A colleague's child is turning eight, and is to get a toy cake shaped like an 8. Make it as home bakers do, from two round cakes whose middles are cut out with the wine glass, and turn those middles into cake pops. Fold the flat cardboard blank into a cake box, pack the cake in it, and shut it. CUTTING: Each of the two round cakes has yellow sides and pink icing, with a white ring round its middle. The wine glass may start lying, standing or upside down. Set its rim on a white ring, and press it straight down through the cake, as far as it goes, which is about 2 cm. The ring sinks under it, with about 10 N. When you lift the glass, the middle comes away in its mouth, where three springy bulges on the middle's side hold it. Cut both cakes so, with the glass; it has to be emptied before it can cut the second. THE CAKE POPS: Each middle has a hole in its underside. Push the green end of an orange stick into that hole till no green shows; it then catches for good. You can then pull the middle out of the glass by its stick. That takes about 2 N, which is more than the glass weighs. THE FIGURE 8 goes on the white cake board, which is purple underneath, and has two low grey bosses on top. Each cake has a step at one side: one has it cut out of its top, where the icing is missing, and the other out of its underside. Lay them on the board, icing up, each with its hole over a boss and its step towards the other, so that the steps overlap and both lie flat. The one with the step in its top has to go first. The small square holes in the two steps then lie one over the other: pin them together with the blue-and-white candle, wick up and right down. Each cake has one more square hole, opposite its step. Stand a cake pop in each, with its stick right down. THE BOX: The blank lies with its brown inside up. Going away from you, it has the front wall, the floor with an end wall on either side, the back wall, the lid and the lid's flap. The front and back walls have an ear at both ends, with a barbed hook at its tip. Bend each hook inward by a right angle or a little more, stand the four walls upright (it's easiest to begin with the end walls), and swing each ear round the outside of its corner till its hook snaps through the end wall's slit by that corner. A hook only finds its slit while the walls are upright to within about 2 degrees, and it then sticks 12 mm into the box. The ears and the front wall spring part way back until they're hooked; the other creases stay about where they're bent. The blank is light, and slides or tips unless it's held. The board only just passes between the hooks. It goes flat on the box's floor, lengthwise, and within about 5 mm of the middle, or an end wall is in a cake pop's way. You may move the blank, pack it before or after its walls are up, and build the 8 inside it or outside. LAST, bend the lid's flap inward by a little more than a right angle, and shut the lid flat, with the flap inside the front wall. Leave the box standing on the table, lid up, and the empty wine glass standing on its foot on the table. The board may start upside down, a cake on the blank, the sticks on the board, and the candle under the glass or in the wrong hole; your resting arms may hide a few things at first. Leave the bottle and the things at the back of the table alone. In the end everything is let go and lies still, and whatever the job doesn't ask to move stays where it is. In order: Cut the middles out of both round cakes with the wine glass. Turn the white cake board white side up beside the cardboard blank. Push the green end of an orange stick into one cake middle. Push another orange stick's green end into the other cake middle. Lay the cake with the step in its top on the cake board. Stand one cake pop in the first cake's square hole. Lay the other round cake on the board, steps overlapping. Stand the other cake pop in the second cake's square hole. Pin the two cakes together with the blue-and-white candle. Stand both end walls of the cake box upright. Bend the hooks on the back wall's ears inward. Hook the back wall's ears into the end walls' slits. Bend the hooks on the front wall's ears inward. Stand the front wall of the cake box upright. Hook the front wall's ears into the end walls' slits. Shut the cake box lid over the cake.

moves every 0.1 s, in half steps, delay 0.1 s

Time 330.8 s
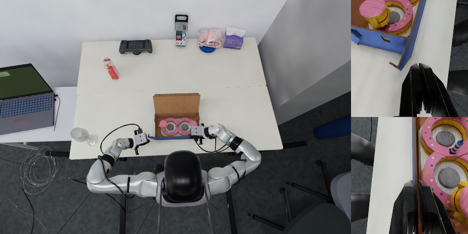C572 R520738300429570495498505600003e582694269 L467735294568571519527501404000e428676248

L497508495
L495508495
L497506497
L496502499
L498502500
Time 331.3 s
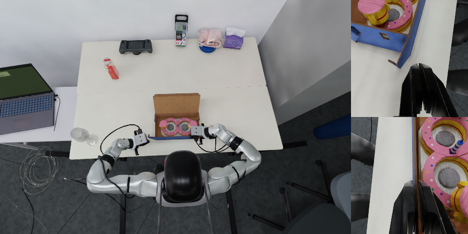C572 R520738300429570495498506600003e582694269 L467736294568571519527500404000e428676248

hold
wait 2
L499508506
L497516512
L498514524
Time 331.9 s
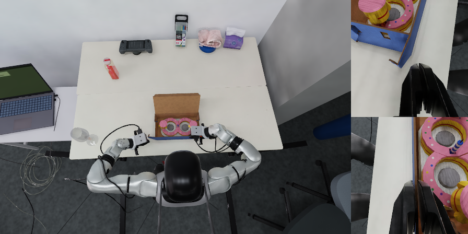C572 R520738300429570495498506600003e582694269 L467737294568571519527499404000e427678249

L499506533
L500498537
L500496537
L502496535
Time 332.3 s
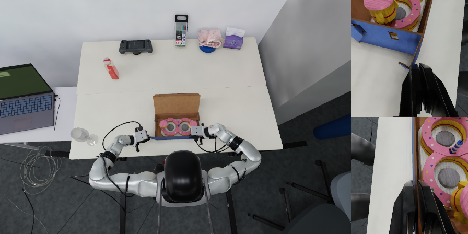C572 R520738300429570495498506600003e582694269 L467738298568571518527498404000e427682251

L506496536
L511496531
L516494528
L519494525
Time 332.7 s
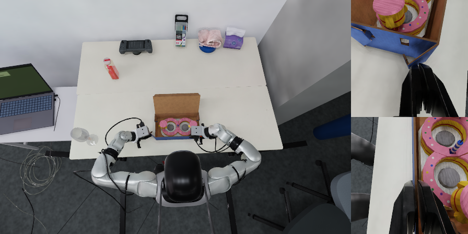C572 R520738300429570495498506600003e582694269 L469739303568571517527497404000e428685254

L522492522
L521492517
L521490515504498499500
R494502501 L524490512
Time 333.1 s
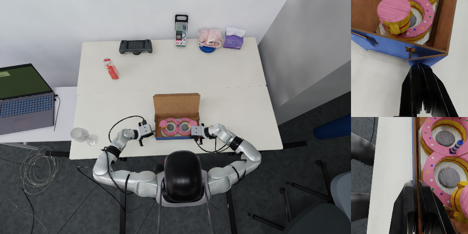C572 R520738300429570495498506600003e582694269 L471739305567572518528497404000e428687256

R485502501 L524490510
R480502499 L525490508505502497500
R473500500 L527488506505504495500
R473500500 L532486505505504495500
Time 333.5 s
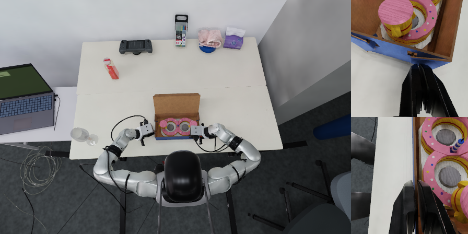C572 R520738300430571494499507600003e582694270 L472740306565573519530498405000e429687257

R475500500 L536484504506506493500
R477500501503498505497 L534484502506508493500
R480500499503498505497 L531484501504508491500
R480500499503498505497 L531484501504508491500
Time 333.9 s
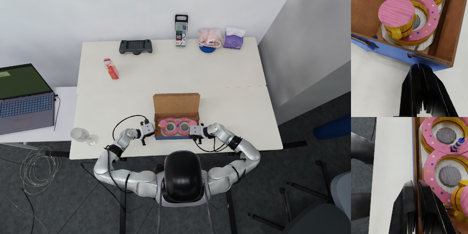C572 R520738300431572494500508600003e581694271 L473740307564574520532499405000e429687258

R480498499504498507497 L531484501504508491500
R480498499504498507497 L529484501506508491500
R478498499504498507497 L529482501506508491500
R492500500503498507497 L518482500506508491500
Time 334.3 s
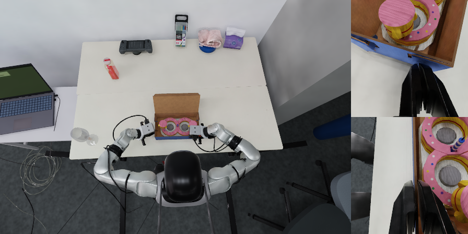C572 R520738300431572494500507600003e581694271 L473740307563575521532499405000e429687258

R504500499503498507497 L508482500504510491500
R504498499503498507497 L506482499504510491500
L500482502504506493500
L492482506505502497500
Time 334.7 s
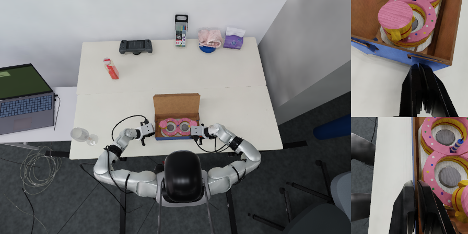C572 R520738300429571494499507600003e582694270 L473739306566572518529498404000e429687257

L488480506
L488482506
L488482506
L488482506
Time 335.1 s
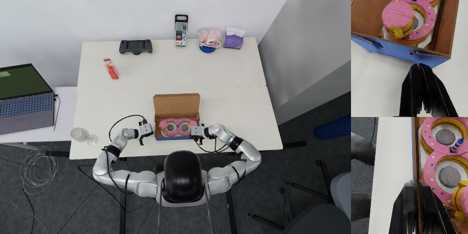C572 R520738300429570494499507600003e582694270 L471738306567572518528499404000e428686256

L490484506
L495486505
L499490504
L501490504
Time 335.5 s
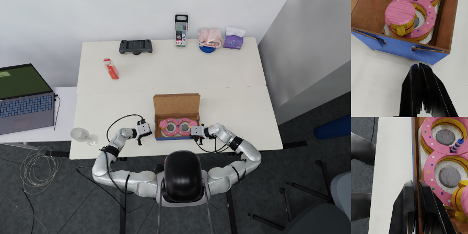C572 R520738300429570494499507600003e582694270 L469737306567572518528499404000e428685256

L503490505
L503490507
L503490507
L501494504
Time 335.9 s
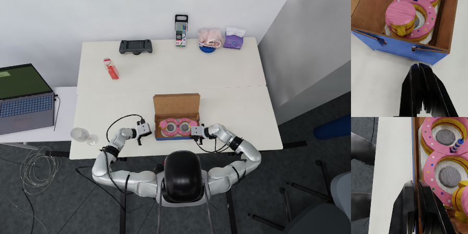C572 R520738300429570494499507600003e582694270 L469736306567572519528499404000e428685256

L501496502
L501496502
hold
hold
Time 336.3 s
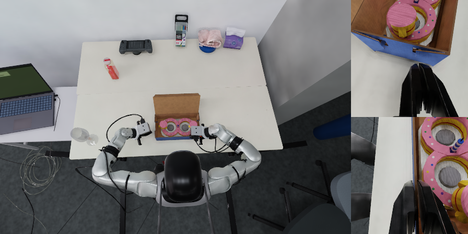C572 R520738300429570494499507600003e582694269 L469736306568571519528499404000e428685256

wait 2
R498500501504498501497 L500490500
L500480500
R498500501506498501497 L508460518502490499500
R498498501508500502497 L518446535503480497500
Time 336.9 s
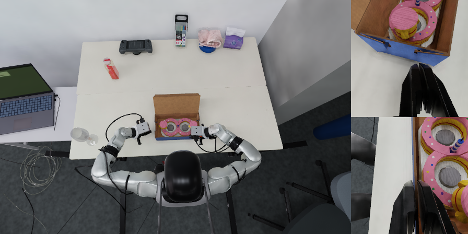C572 R520738300429570494499507600003e582694269 L469733307567571520529500404000e428684256

R498498501508500500497 L521444540501476494500
R497498503508500500497 L521448542499474494500
R497498503508500500497 L524448547499472494500
R497498505508500502497 L524450547501474496500
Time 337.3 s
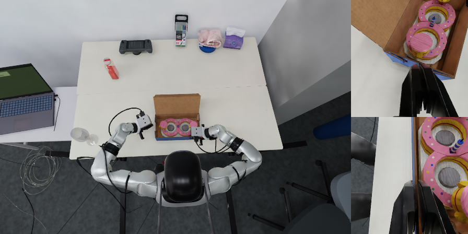C572 R521738299429570496499505600003e583694269 L473722316565568533544501410000e429682259

R497498505506500501498 L522450546500474498500
R497498505 L522448548501472496500
R497498505 L520450546499472496500
R497498505 L516450547499472496500
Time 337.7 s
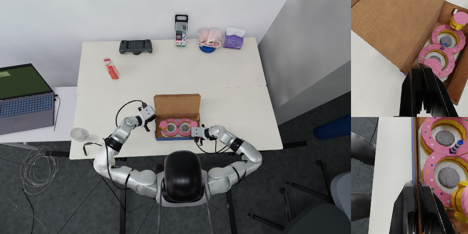C572 R521738299429570496499504600003e583694268 L478713323562566542555502416000e431681264

R497498505 L517448549499472496500
R497498505 L517450549501472496500
R497498505 L517450549499470496500
R497498505 L519448552501470496500
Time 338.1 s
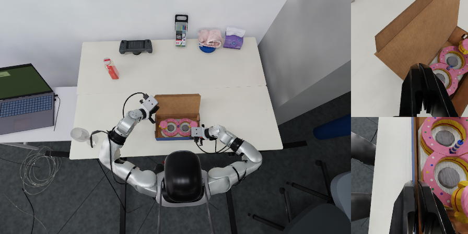C572 R521738299429570496499504600003e583694268 L481703332556564552567501426000e436680272

R497498505 L518450547501474496500
R497498505 L514460546500474498500
R497498505 L510468545499476498500
R497498505 L511474542499478498500
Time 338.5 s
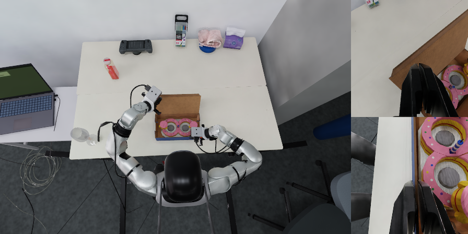C572 R521738299429570496499504600003e583694268 L485695340549562561577501437000e443677279

R497498505 L504478536500482498500
R497498505 L504486526500488500500
R497498505 L501496521502492500500
R497498505 L500508516
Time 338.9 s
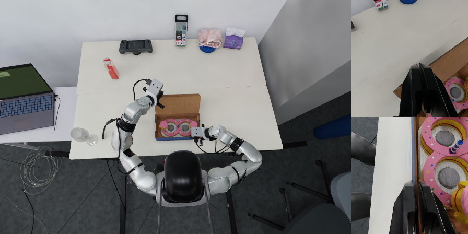C572 R521738299429570496499504600003e583694268 L487691345545562565583498444000e448675283

R497498505 L500512516
R497498505 L500514516
R497498505 L500516516
R497498505 L500514516
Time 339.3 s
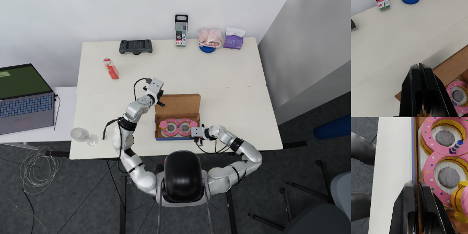C572 R521738299429570496499504600003e583694268 L487693347544561566584498445000e449675284

R497498505 L501512513
R497498505 L500506508
R497498505 L501504504
R497498505 L501502504
